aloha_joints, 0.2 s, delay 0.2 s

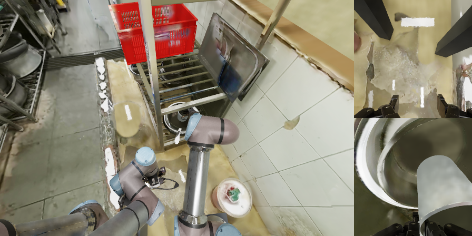R joints 78 -24 90 -200 -81 -1, 826 -221 419, 72 -1 -70, 9 99 8, 8. L joints 42 -95 146 -136 -97 -64, 270 71 566, -13 -2 -99, -29 96 1, 62. Camera 133 -9 1432, 53 -8 -85, -8 -100 4
[0.726, -1.661, 2.542, -2.376, -1.690, -1.119, 0.71, 1.353, -0.425, 1.566, -3.492, -1.422, -0.012, 0.09]

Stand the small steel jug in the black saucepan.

[0.726, -1.661, 2.542, -2.376, -1.690, -1.119, 0.71, 1.376, -0.385, 1.479, -3.356, -1.474, -0.027, 0.00]
